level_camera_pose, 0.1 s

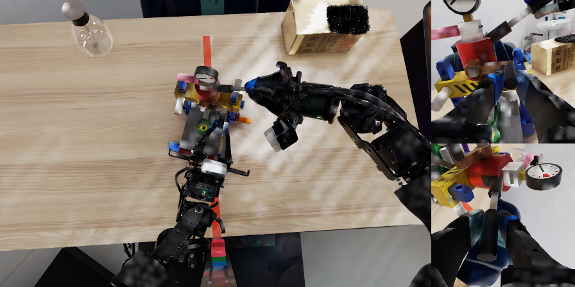R 68 526 221, -80 47 37, -39 -88 27, 13. L 15 586 173, 27 -19 94, 96 17 -24, 12. Camera 750, 1 98 22, 100 -1 0
R517631305420547537461412527013 L504647293527481594596517476012

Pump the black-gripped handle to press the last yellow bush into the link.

R515628306426557535450418528000 L504647293527483595595517475000
